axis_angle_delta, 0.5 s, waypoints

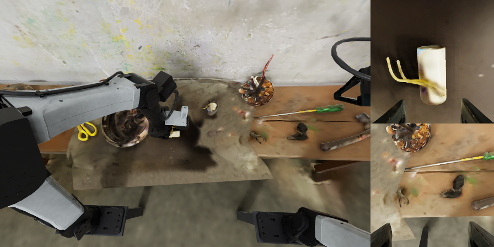R 272 -354 299, 46 0 -89, 1 -100 1, 68. L 298 94 44, -1 -16 -99, -100 -6 2, 50. Camera 58 1 555, 47 4 -88, 3 -100 -2

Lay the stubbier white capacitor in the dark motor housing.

right position: 0.0 0.0 0.0; rotation: 0.27 -0.48 -0.84 0.2
left position: 0.0 -0.7 -2.1; rotation: -0.31 -0.91 0.29 0.8; gripper: 4.9
